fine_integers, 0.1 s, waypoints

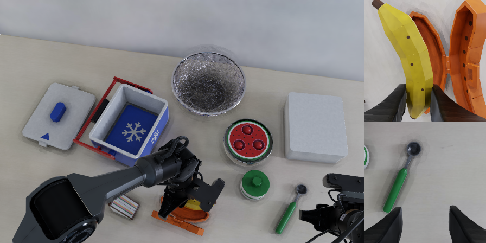R 244 -295 147, 33 1 -94, 0 -100 -1, 46. L 255 40 65, -8 -4 -100, -93 36 6, 24. Camera 8 -3 963, 45 7 -89, 16 -99 0
24398,-29476,14700,-30903,55,-5320,4598,25506,3979,6545,17241,-25188,-151,2423

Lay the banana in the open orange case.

24389,-29457,14676,-30889,-14,-5387,4558,25212,5057,6075,16367,-25764,-232,2202
